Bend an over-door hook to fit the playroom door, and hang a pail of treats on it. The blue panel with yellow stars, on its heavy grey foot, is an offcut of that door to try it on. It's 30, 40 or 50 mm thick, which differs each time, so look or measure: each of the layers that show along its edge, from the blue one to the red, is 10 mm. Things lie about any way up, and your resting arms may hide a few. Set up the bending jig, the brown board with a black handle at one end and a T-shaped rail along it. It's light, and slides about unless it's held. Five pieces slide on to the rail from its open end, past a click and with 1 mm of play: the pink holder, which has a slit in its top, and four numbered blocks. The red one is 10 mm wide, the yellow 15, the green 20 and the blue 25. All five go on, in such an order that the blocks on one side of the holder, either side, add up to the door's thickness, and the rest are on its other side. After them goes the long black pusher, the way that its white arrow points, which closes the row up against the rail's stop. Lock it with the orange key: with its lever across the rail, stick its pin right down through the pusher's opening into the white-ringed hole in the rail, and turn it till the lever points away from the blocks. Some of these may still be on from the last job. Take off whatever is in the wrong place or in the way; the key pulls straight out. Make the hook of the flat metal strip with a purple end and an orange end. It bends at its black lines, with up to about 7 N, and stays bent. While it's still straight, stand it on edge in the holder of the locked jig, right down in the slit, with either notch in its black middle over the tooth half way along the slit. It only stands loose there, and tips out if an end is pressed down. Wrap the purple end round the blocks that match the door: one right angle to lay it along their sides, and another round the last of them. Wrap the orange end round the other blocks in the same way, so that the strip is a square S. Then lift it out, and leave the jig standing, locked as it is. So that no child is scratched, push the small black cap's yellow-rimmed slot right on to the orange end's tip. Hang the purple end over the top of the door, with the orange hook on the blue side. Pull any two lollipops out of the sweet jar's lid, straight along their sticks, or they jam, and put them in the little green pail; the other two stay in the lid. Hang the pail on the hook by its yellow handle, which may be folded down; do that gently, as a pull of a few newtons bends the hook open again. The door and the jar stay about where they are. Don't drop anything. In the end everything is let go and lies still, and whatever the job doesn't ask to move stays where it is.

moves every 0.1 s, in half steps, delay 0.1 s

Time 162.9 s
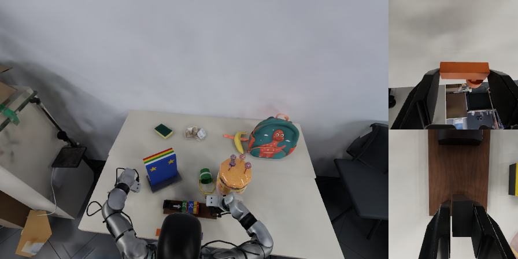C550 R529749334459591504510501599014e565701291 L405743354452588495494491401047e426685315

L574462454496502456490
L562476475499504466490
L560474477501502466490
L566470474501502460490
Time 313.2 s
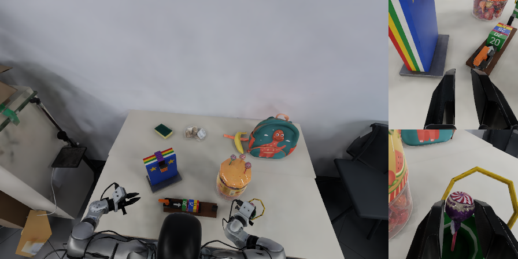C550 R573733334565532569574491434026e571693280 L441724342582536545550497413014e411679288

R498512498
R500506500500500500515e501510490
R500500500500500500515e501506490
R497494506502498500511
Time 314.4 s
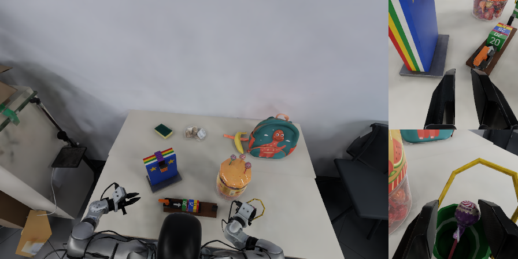C550 R573735334565531569574490434040e571695279 L441724342582536545550497413014e411679288

hold
R498466496
R493432493500498500500
R506424505497486492500
R516438519493474489500
R529454534493466485500
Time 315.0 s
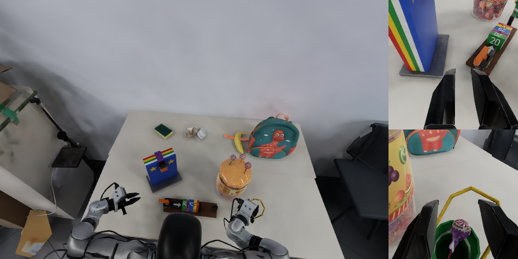C550 R573724335562528573578488438040e571686277 L441724342582536545550497413014e411679288

R533462537493464485500
R535468539495462484500
R541464539495462482500
R533460535495462488500
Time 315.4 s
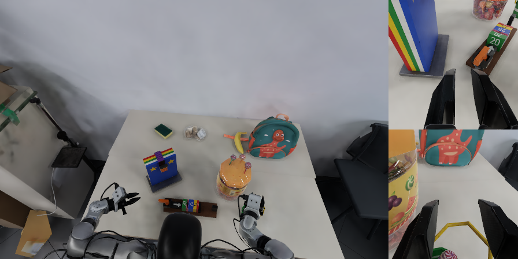C550 R577716341545526585589478460040e570674273 L441724342582536545550497413014e411679288

R529458532494462495500
R520456526492462501505
R518456523492462505505
R516452521492462505508
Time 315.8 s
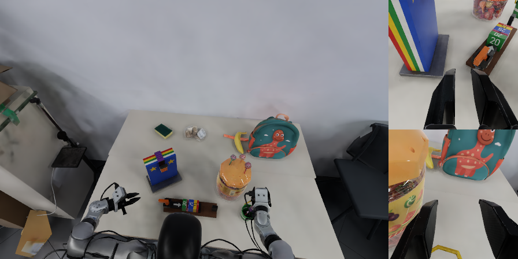C550 R579710347521530593596474487043e567668270 L441724342582536545550497413014e411679288

R516450521492462505505
R516448519493464507500
R514446519495464508500
R499444514497464512500
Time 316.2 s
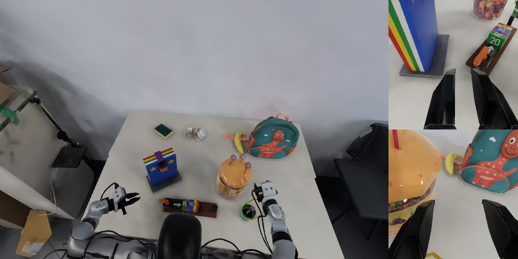C550 R579704350494536593597478514049e567667270 L441724342582536545550497413014e411679288

R489440509499464514500
R476436504501464516500
R472438502503466518500
R468438501504466520500
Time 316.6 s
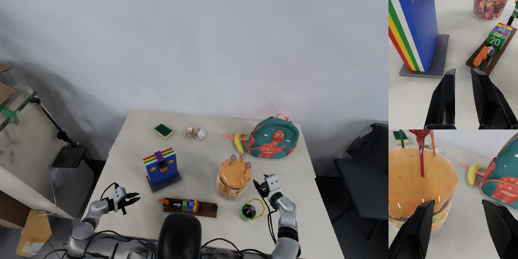C550 R574696352468537587592488538049e568670272 L441724342582536545550497413014e411679288

R468436501504466520500
R468436501502464520500
R470438498502466520500
R488460497501482514500
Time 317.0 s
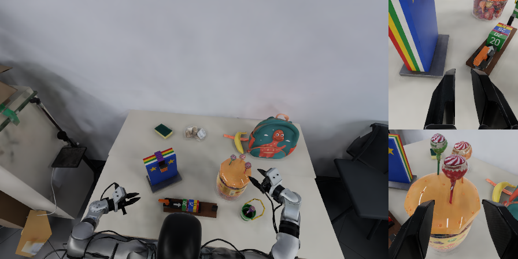C550 R566687353443531576580498560049e570674276 L441724342582536545550497413014e411679288

R504482496501496508500
R508490497
R508490499
R506490500
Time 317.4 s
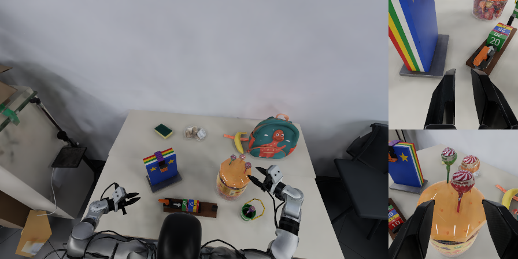C550 R564684353438530573576502565049e570676280 L441724342582536545550497413014e411679288

R506488500
R504490500
R504490500
R502494500
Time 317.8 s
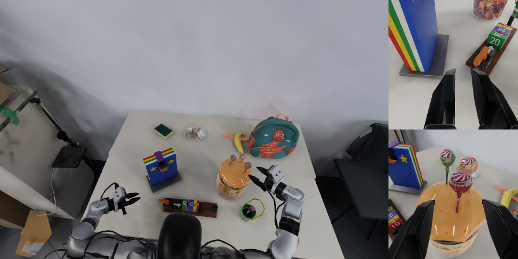C550 R565683353438528573577502564049e570676280 L441724342582536545550497413014e411679288

hold
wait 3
R491500515
R482500528
R481504534
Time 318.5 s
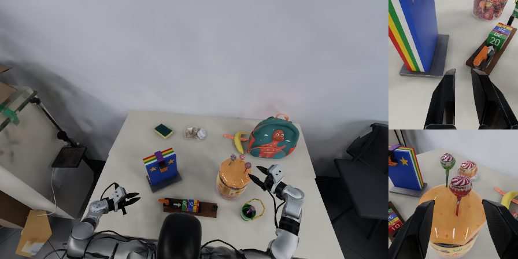C550 R564682354438527573576502564049e570676280 L441724342582536545550497413014e411679288

R490508523
R492510519
R491510517
R487512517
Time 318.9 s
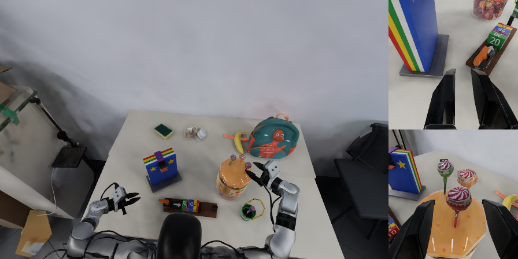C550 R562682358438527574577502564049e569677284 L441724342582536545550497413014e411679288

R489512515
R487512515
R487510515
R489510511
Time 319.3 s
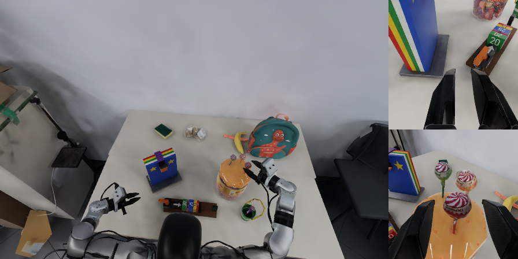C550 R561683360438526574577502563049e569678285 L441724342582536545550497413014e411679288

R493508507
R494508504
R494508502
R494508502
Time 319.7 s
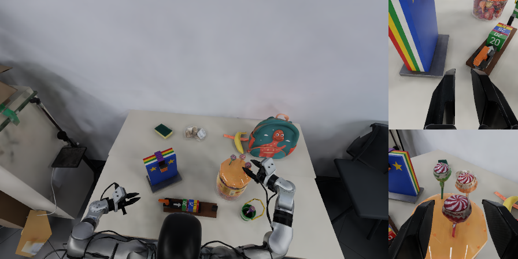C550 R560683361439527574578502563049e569678286 L441724342582536545550497413014e411679288

R496506502
R498506502
hold
hold
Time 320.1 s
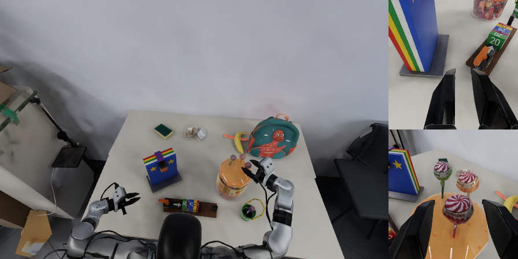C550 R559684362439528574577502563049e569678286 L441724342582536545550497413014e411679288

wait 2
R498500498
R496500498
R498498498500500500495
R500496498500500500495
R502498498500500500495
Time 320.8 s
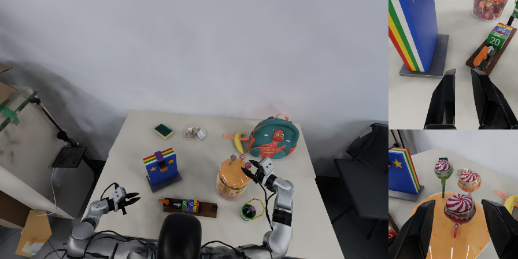C550 R559684362439528574577502564046e569678286 L441724342582536545550497413014e411679288

R502496500500500500495
R502498500500500500495
R502498500500500500495
R500502500500500500495
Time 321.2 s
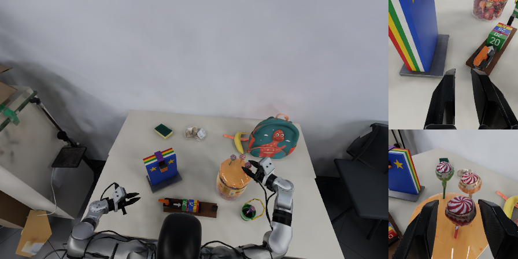C550 R559684361438528573577501564039e569678286 L441724342582536545550497413014e411679288

R500502500500500500495
R500502500500500500495
R500500500500500500495
R500500500500500500495
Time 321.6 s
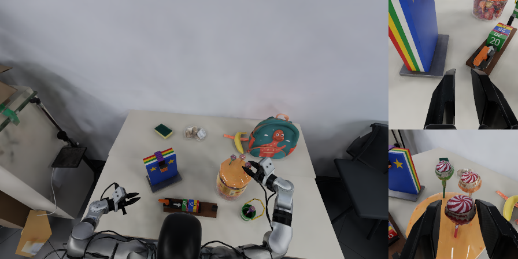C550 R559684361438528573577502564033e569678286 L441724342582536545550497413014e411679288

R500500500500500500495
R500500500500500500495
R500500500500500500495
R500500500500500500495
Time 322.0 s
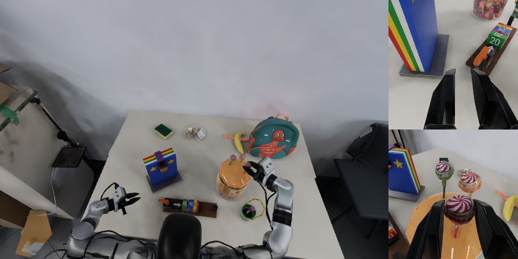C550 R559684361438528573577502564027e569678286 L441724342582536545550497413014e411679288

R500500500500500500495
R500500500500500500495
R500500500500500500508
hold
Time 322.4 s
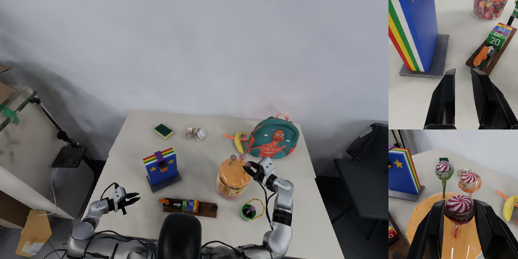C550 R559684361438528573577502564027e569678286 L441724342582536545550497413014e411679288

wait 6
R500494500
R500488500
R500482500
R502482500
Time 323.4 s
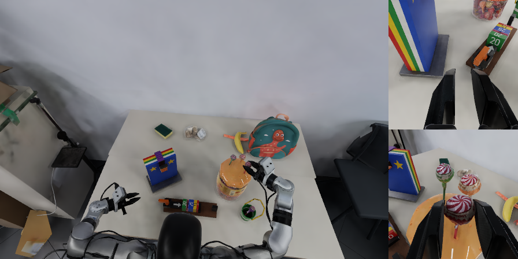C550 R559683361438528574577501564027e569678287 L441724342582536545550497413014e411679288

R502460502
R502438504
R515466509505508490500
R529514512510518479500
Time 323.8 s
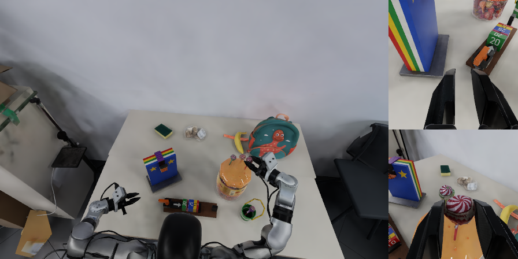C550 R559673362438526574576499564027e568675288 L441724342582536545550497413014e411679288

R531540513520522470500
R515522515532516471500
R515516513536516471500
R517514513536518471500
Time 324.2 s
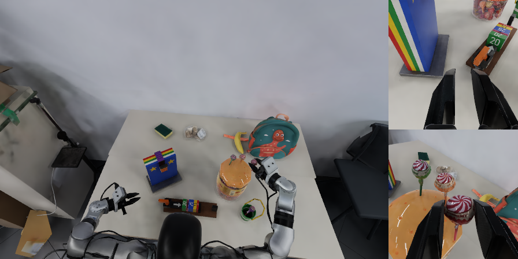C550 R567683364456529585583478551027e569677283 L441724342582536545550497413014e411679288

R521512506534524475500
R524512502532528479500
R528514494527534488500
R529512490526538494500
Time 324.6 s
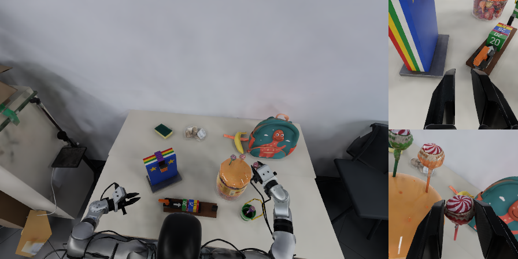C550 R571688364472522594585460534027e570676277 L441724342582536545550497413014e411679288

R533512481522542500500
R534516477518544503500
R527524466515544509500
R522534454513544511500
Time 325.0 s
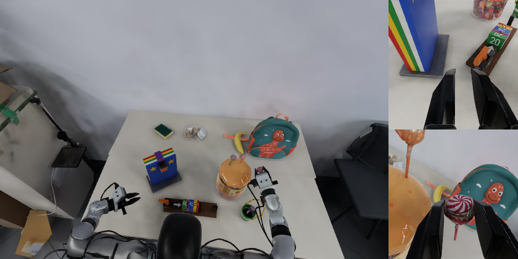C550 R577692360497512599590456507027e569672273 L441724342582536545550497413014e411679288

R507544441509538517500
R497548436508532519500
R489544439506524520500
R483544439504518520500
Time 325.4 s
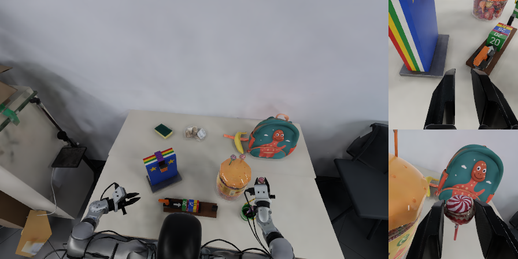C550 R578699351519507598593466484027e568669272 L441724342582536545550497413014e411679288

R479544436502516520500
R477546436500516520500
R480536449499510516500
R482532457499508514500
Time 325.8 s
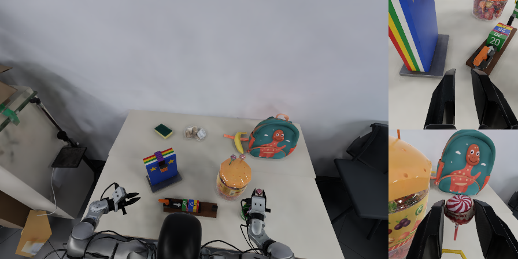C550 R575706340529508595593477473027e568669271 L441724342582536545550497413014e411679288

R485532461499508512500
R483532463497506512500
R485528469497504510500
R488522473497504506500
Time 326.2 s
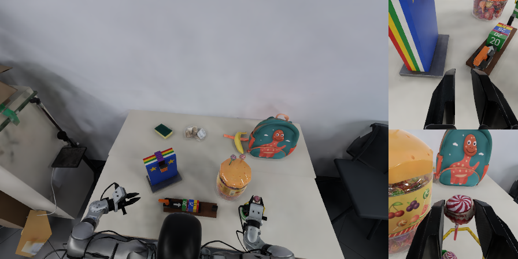C550 R573710334534510594593484468027e569672271 L441724342582536545550497413014e411679288

R490520477497504506500
R490518479499502506500
R492520481497502506500
R490520481497502506500
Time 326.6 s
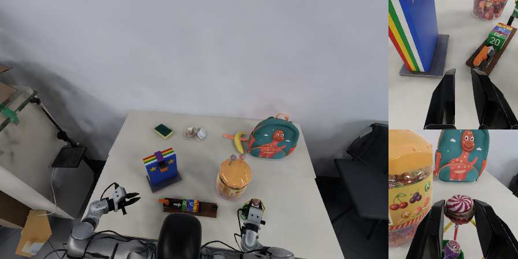C550 R571712332536510593593487466027e569673271 L441724342582536545550497413014e411679288

R492518481496502504500
R491516485
R495512488
R495510492
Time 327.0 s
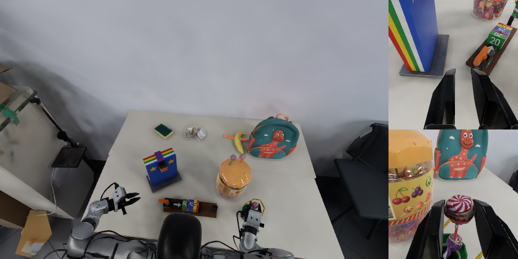C550 R571713330537510592593489464027e570675271 L441724342582536545550497413014e411679288

R497510492
R497510492
R497510492
R498508494
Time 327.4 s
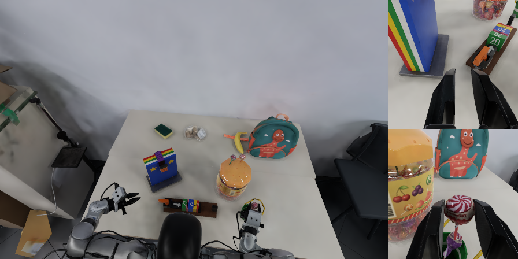C550 R571714329537511592593489465027e570675271 L441724342582536545550497413014e411679288

R498504498
hold
hold
hold
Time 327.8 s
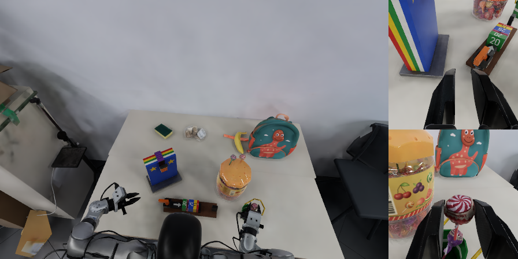C550 R570714329536512592593489465027e570676271 L441724342582536545550497413014e411679288

hold
R502522500500500500490
R502540500
R502554500
R504552502
R504532502
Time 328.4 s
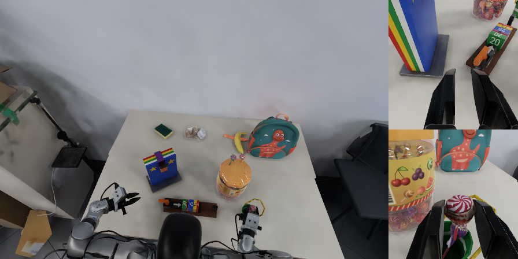C550 R570722329536513592593491465026e571682271 L441724342582536545550497413014e411679288

R506528501
R504528502
R502532500
R502518500
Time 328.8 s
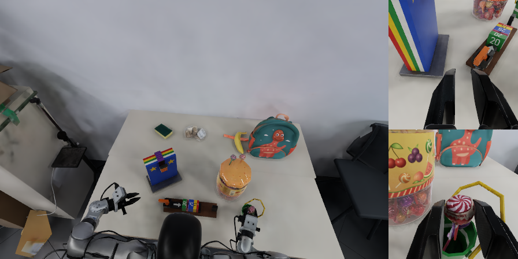C550 R570728329536513592593491465026e572689271 L441725342582536545550497413014e411679288

R504514500
R502514502
R500518502
R500516502
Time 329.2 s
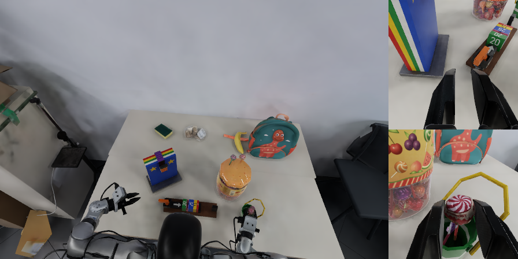C550 R571732329537513592593490464026e572692271 L441725342582536545550497413014e411679288

R500514502
R502514502
R502510500
R502504500500500498515
